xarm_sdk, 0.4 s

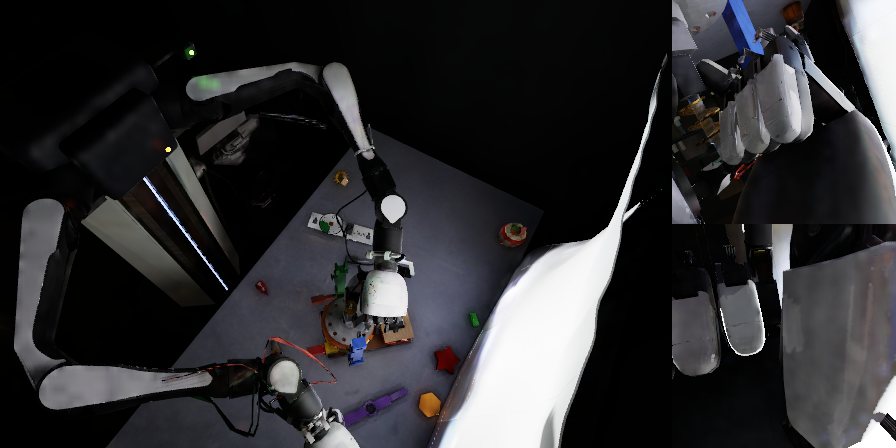R 578 -165 98, 14 22 -97, -85 53 0, 31, tips 9 98 78, 9 42 83, 20 75 15, 38 74 5, 55 71 -2. L 457 45 156, -47 -53 -70, 72 -69 4, 14, tips 23 -90 73, 22 -49 74, 18 -72 14, 37 -71 3, 52 -70 -7. Camera 555 -161 951, -28 41 -87, 83 56 0
right.set_servo_cartesian([578.1, -165.3, 97.7, 179.9, 15.2, -121.9])
right.set_gripper_position(267)
right.move_thumb(9.1, 98.2, 77.9)
right.move_index(9.0, 41.9, 83.2)
right.move_middle(19.6, 74.5, 14.5)
right.move_ring(37.8, 73.5, 5.3)
right.move_little(55.3, 70.6, -2.3)
left.set_servo_cartesian([457.0, 45.1, 156.3, 177.1, 45.4, 44.2])
left.set_gripper_position(123)
left.move_thumb(23.4, -90.3, 73.4)
left.move_index(22.3, -48.8, 74.1)
left.move_middle(18.4, -72.5, 13.9)
left.move_ring(36.6, -71.5, 2.5)
left.move_little(51.6, -70.2, -6.5)

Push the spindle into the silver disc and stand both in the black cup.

right.set_servo_cartesian([578.1, -165.4, 97.4, 179.9, 15.1, -122.0])
right.set_gripper_position(317)
right.move_thumb(9.2, 97.5, 77.8)
right.move_index(9.1, 42.7, 83.0)
left.set_servo_cartesian([454.2, 43.6, 155.4, 177.8, 45.3, 44.7])
left.set_gripper_position(0)
left.move_thumb(23.5, -90.5, 73.4)
